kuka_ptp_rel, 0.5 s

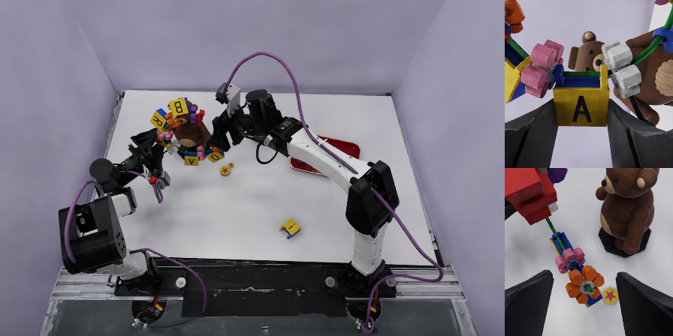R joints 41 109 95 -11 -24 1, 368 111 243, 36 85 -38, 88 -44 -17, 59. L joints 19 85 26 70 66 67, 370 281 221, 67 -74 7, -12 -19 -97, 43. Camera -172 12 949, 52 0 -86, -1 -100 0

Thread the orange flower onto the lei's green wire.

R: PTP_REL {A1 0.30, A2 -0.06, A3 -0.05, A4 0.08, A5 0.30, A6 0.13}
R: GRIP(59.1)
L: GRIP(0.0)
